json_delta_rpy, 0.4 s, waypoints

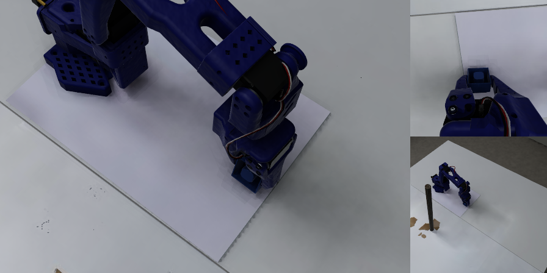R 211 -1 30, -3 -1 -100, -100 -1 3, 31. Camera 321 -194 531, -30 34 -89, 74 67 0

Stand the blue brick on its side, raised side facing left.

{"arm": {"position": {"x": 0.0, "y": 0.9, "z": -7.8}, "rotation": {"roll": 0.0, "pitch": -0.5, "yaw": -0.2}, "grip": 0.12}}
